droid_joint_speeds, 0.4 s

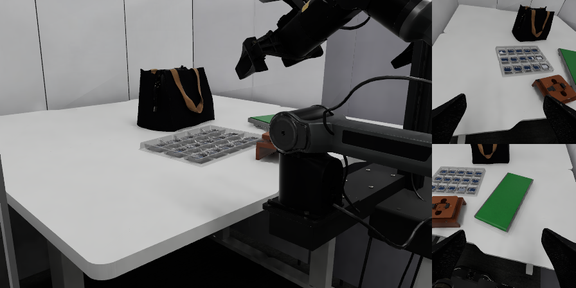R joints 9 1 -27 4 64 -5, 104 -276 235, 80 19 -57, 23 -97 -1, 100. L joints -1 0 -30 -8 64 0, 105 274 253, 84 -16 -52, -12 -99 13, 100. Camera -343 810 302, 70 -66 -27, -68 -73 0

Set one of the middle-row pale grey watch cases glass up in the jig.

[0.00, 0.00, 0.00, 0.00, 0.00, 0.00, 0.00, -0.11, 0.60, -0.12, -0.09, 0.01, 0.22, 0.54]
